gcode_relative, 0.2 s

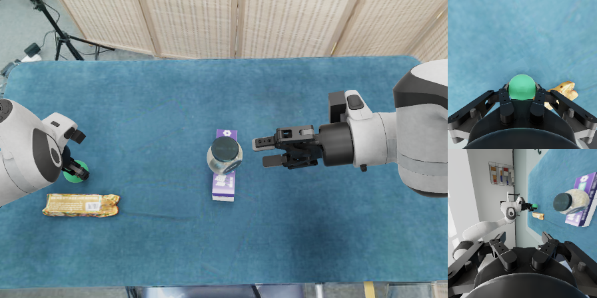R 431 -51 319, -7 95 -30, 2 -30 -95, 85. L 466 439 41, 0 0 -100, -44 -90 0, 51. Camera 220 5 843, 38 3 -92, 5 -100 -1

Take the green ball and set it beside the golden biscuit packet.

T2 G91 G1 X0.3 Y0.2 Z-7.0 A0.0 B0.0 C0.0 S10.9
